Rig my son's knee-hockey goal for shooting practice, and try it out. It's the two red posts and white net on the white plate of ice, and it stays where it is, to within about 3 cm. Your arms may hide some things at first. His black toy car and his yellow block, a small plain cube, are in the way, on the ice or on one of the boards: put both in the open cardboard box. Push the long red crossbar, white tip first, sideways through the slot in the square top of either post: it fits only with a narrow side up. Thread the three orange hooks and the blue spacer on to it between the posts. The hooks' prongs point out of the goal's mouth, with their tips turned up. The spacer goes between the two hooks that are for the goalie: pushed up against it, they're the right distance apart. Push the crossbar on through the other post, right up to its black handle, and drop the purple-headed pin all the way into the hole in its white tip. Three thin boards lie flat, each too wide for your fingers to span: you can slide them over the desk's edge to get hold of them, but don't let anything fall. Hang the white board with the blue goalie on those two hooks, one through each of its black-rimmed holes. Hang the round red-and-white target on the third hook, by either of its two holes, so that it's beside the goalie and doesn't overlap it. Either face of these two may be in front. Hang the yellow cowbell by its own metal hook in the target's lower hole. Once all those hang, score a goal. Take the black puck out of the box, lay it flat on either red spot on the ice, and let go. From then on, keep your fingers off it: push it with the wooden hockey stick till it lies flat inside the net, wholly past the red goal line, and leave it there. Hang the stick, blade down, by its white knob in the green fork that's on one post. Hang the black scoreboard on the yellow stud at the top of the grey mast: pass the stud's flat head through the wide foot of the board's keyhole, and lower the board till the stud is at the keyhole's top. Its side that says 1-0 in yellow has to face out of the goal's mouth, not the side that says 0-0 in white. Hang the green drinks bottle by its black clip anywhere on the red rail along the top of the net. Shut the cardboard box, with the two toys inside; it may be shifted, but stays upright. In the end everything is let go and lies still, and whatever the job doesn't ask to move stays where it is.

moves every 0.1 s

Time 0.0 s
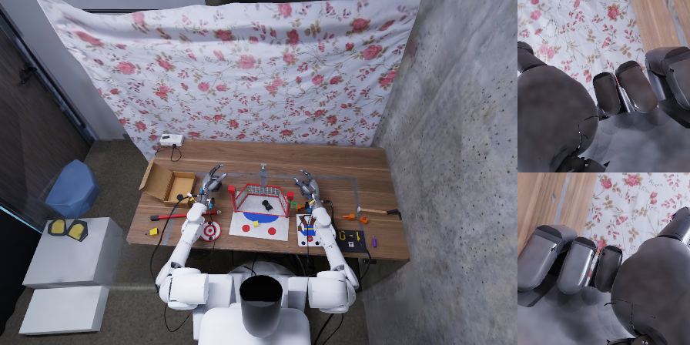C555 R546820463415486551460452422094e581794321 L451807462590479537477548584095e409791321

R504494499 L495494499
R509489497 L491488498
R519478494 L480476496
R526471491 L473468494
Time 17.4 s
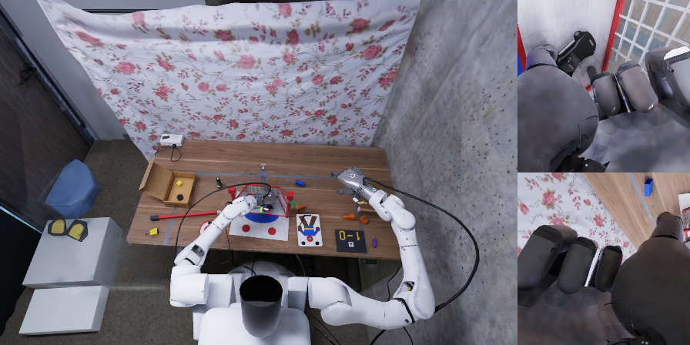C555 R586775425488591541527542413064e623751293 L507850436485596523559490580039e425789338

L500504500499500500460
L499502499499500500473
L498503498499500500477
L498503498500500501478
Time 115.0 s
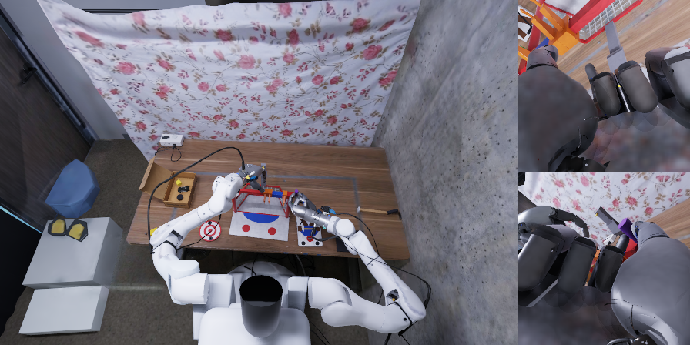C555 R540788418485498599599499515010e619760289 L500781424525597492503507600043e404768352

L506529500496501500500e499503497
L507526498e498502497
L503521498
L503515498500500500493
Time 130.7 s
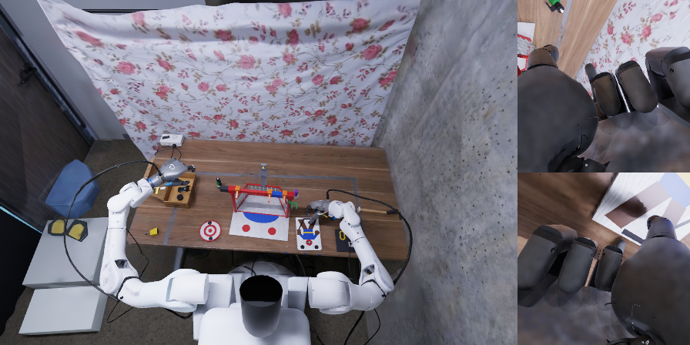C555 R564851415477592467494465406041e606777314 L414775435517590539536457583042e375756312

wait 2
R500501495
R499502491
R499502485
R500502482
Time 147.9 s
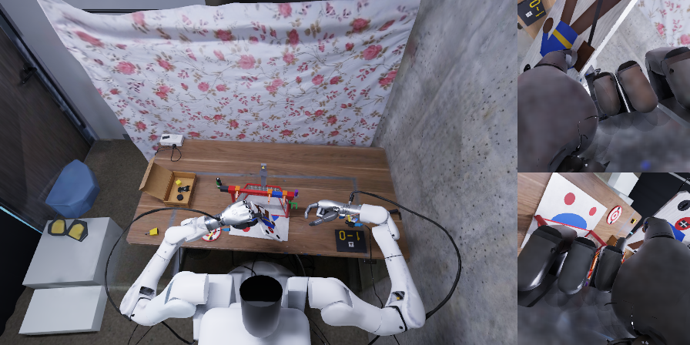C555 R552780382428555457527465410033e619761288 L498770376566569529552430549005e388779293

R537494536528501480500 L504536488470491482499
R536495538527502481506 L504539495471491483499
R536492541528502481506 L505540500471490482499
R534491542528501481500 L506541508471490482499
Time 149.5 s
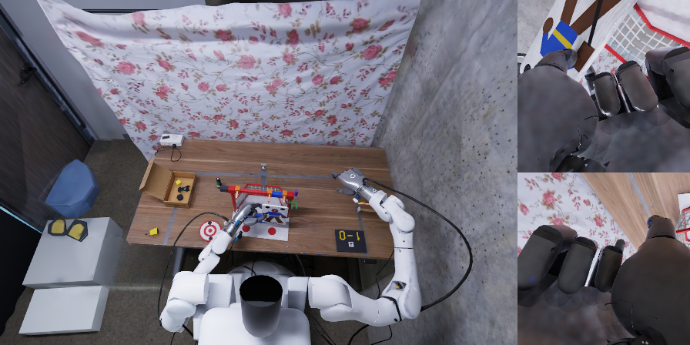C555 R586776424488591541526543413041e618763296 L505815406596526502495508600005e418798289

hold
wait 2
L502499502501499499499
L503499506502498499499
L503500507
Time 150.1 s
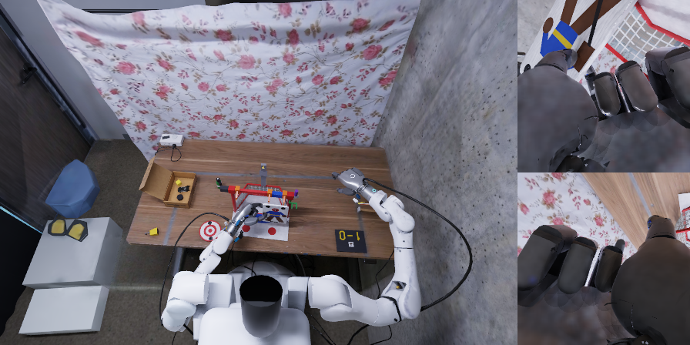C555 R586776424488590541526543414041e618763296 L506815407597526504494506600005e419799290

L502499508502499499499
L501499508
L501500508
L501499507
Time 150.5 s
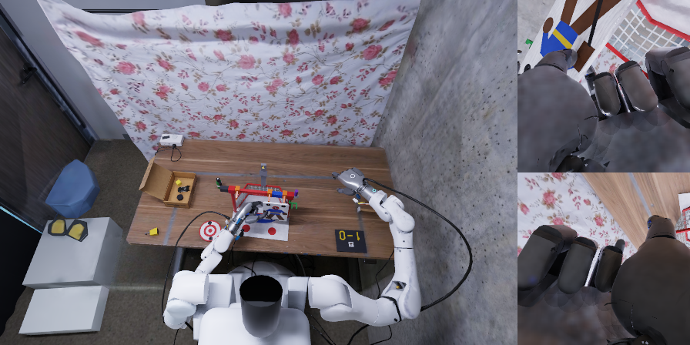C555 R586776424488590541526543414041e618763296 L506815410597525505493505600005e420799293

L501498507
L501499504
L500500502
hold
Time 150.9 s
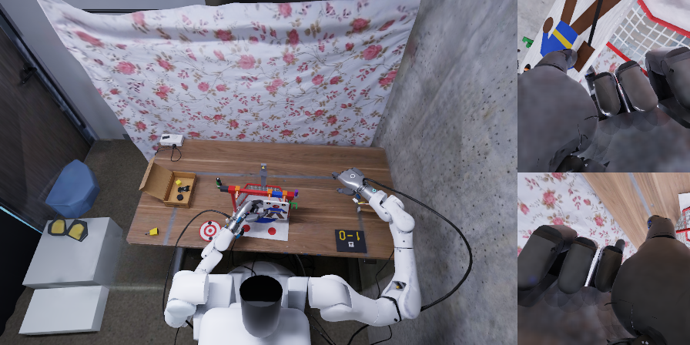C555 R586776424488590541526543414041e618763296 L507815412597525505493505600005e420800294

hold
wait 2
L501503500
L501505501
L501504501
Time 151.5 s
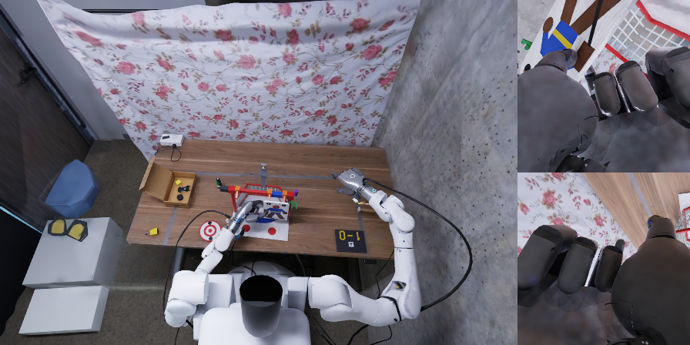C555 R586776424488590541526543414041e618763296 L507816412597525505493505600005e421800295

hold
hold
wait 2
L500500500500500500520
L500500500500500500520
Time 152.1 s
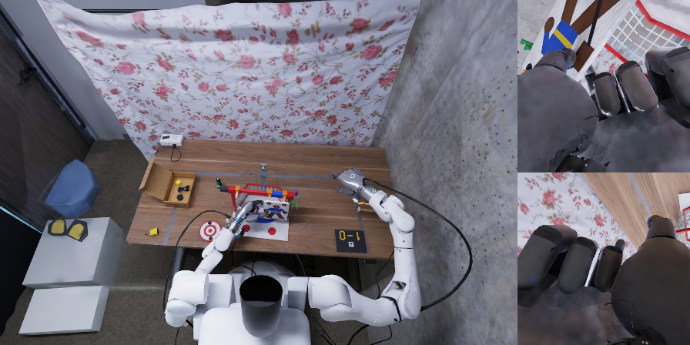C555 R586776424488590541526543414041e618763296 L507816412597525505493505600012e421800295

L500500500500500500511
hold
hold
hold
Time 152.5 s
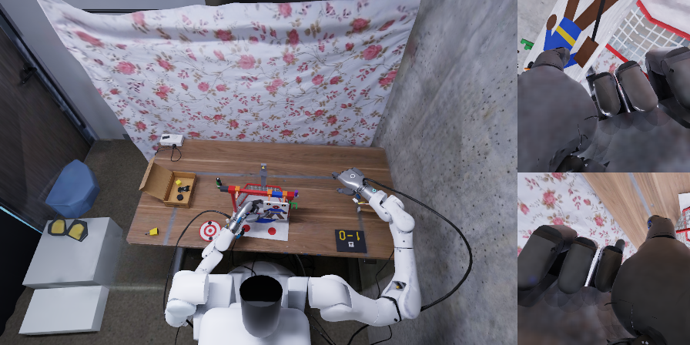C555 R586776424488590541526543414041e618763296 L507816412597524505493505600018e421800295

hold
L492505499498499502500
L485508498496498503500
L479511497495498504500
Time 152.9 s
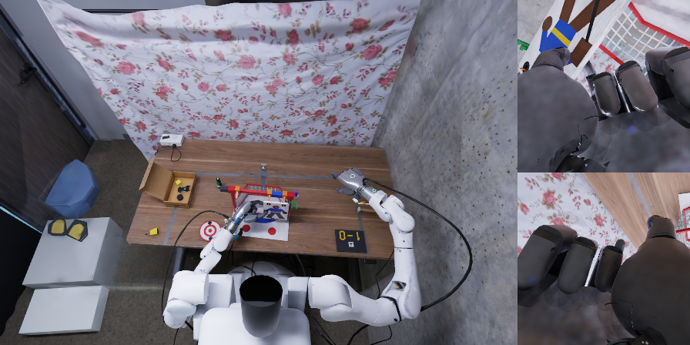C555 R586776424488590541526543414041e618763296 L504818412596527506492508599018e419799293

L479513495494498505500
L473517492494499507505
L468519488494499508505
L455525486496501511506
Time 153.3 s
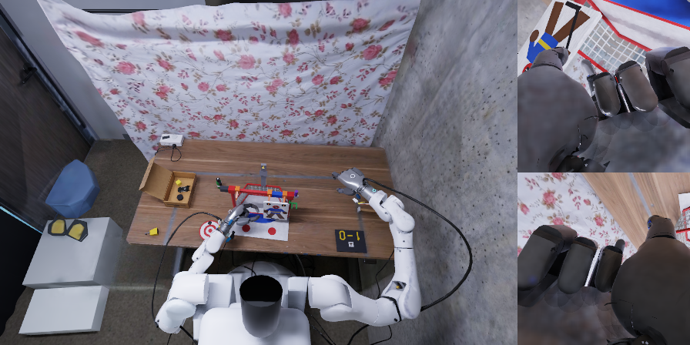C555 R586776424488590541526543414041e618763296 L495823410593535505489514598022e414797288

L447527482498504514500
L437527484500506517505
L433525485501508517500
L430518490498509518505
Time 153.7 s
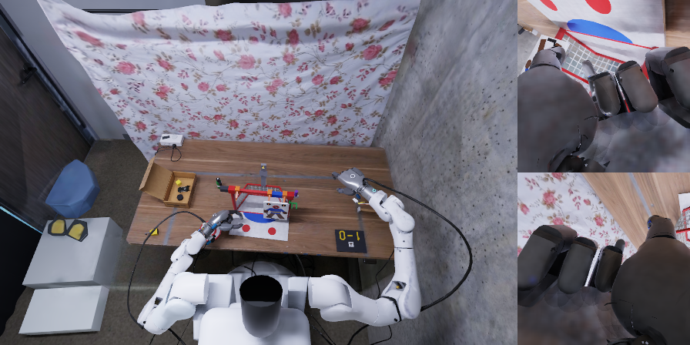C555 R586776424488590541526543414042e618763296 L470834402583555495497513599029e398788288

L428513495494509520500e456466515
L431505503489508523506e457462521
L434503507485507526505
L446501513488509528506
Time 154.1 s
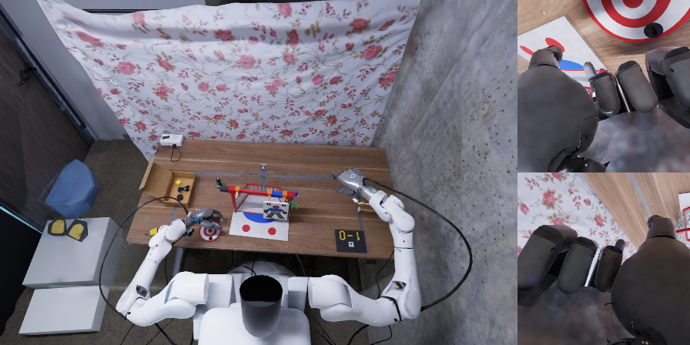C555 R586776424488590541526543414042e618763296 L444839402560576475501531595035e384775296

L456504516491512529505
L467506522497513526505
L473507529501512523500
L483504524502508515500
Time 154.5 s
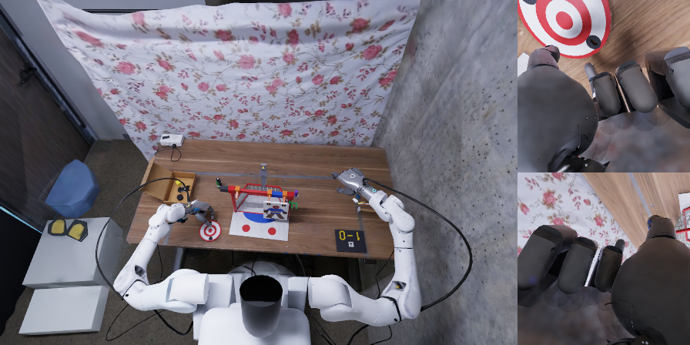C555 R586776424488590541526543414042e618763296 L431843409525590464504537593040e381769311

L491500518502505509500
L495499509501502504500
L499499503
hold
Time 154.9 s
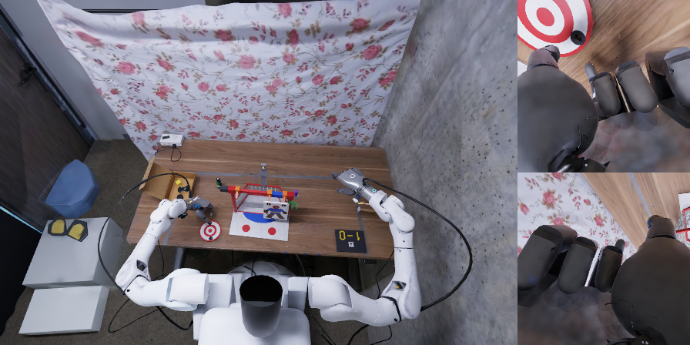C555 R586776424488590541526543414042e618763296 L429843412519591464505535593040e381769315

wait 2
L500509499
L500518498
L500521497
L501518498
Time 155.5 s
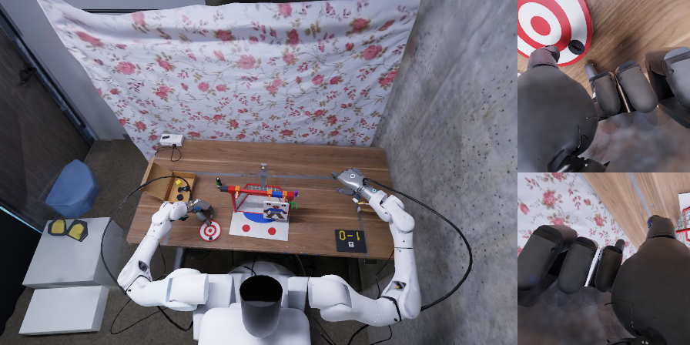C555 R586776424488590541526543414042e618763296 L429849412519591464505536593040e382770315

L500510499
L500503500
L500502496
L500502491
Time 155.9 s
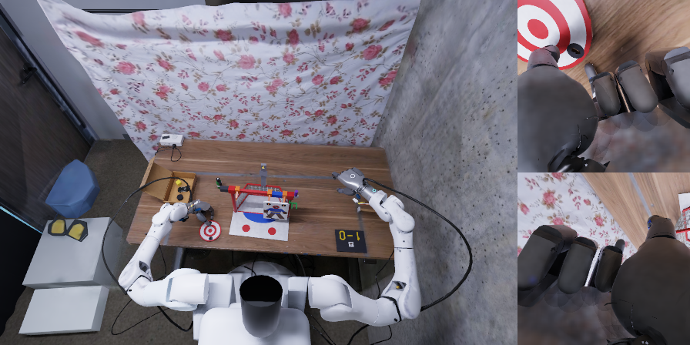C555 R586776424488590541526543414042e618763296 L429851411520591465505535594040e383771314

L500502486
L499502484
L498502481
L497502479
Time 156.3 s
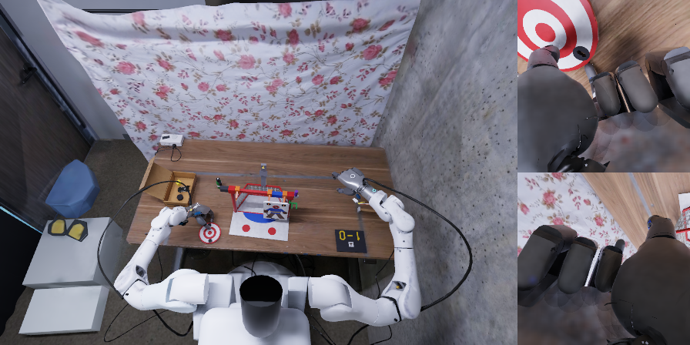C555 R586776424488590541526543414042e618763296 L429851406520591465505535594040e381769309

L497502478
L497502479
L497502478
L498502478
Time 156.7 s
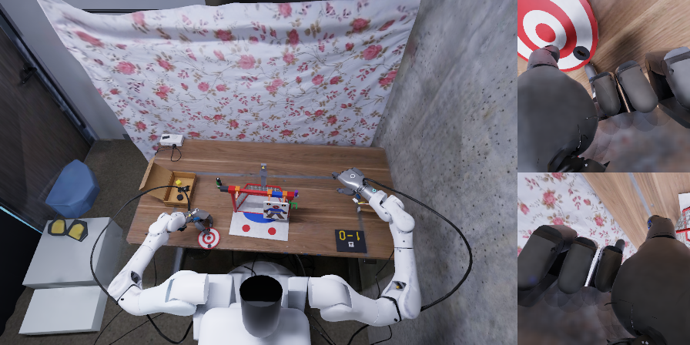C555 R586776424488590541526543414042e618763296 L429851398520591465505535594040e378766303

L498503480
L498502482
L498502489
L499502494
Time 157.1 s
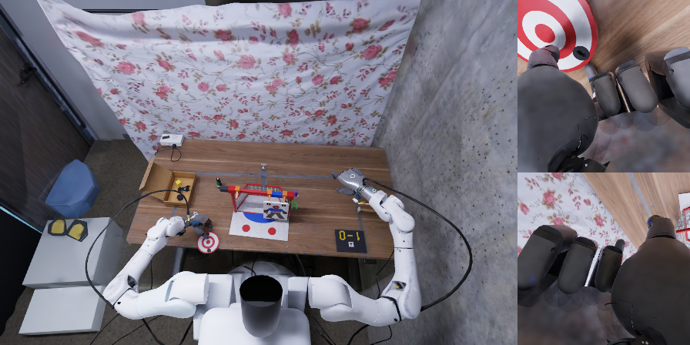C555 R586776424488590541526543414042e618763296 L428851394520591465505535594040e377763300

L499501498
L499501498
L499501498
L499501498
L499501498
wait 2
L500491502
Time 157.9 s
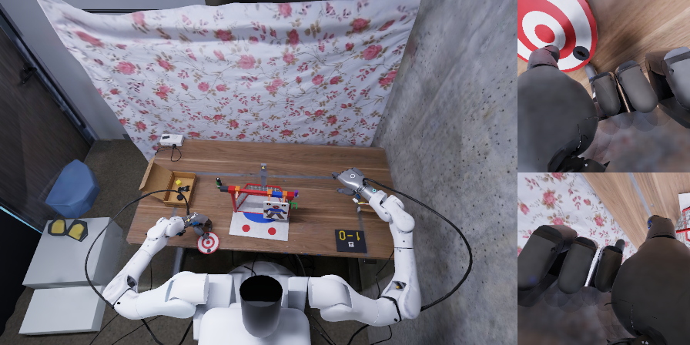C555 R586776424488590541526543414042e618763296 L428851393520591464505536593040e376762299

L500482505
L498470495499495496500
L494463482497490491500
L487477465493484486500
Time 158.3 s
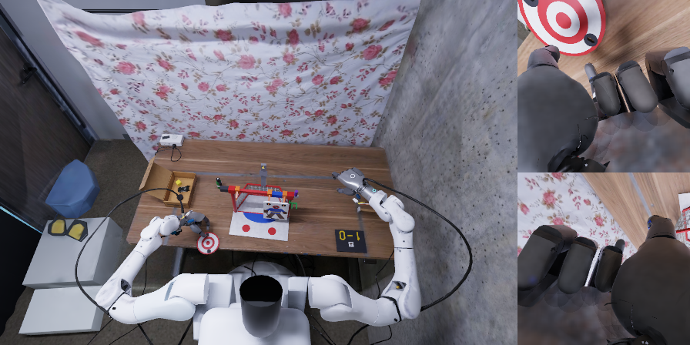C555 R586776424488590541526543414042e618763296 L427838390531588463500539592040e375758292

L483492456490479483500e510506441
L480502455488475482500e516512440
L480503460488474482500
L478504466488474483500
